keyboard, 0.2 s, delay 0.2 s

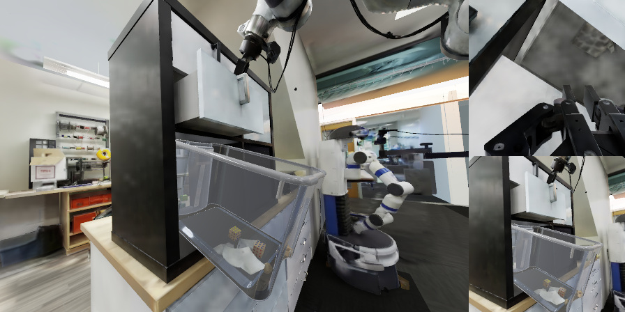R 14 -296 572, -49 78 38, -15 36 -92, 18. Camera 243, 0 -4 100, 100 6 0

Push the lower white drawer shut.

> f1 w1 x1
